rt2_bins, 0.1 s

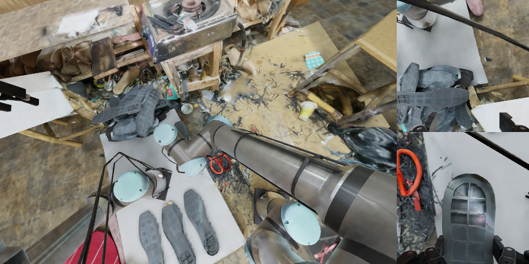R 196 158 116, 2 -2 -100, -51 86 -3, 69. L 190 608 504, 16 6 -98, -34 94 0, 88. Camera 73 -4 802, 33 15 -93, 18 -98 -9

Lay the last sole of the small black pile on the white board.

0 122 130 125 128 128 133 174 128 128 128 128 128 128 0
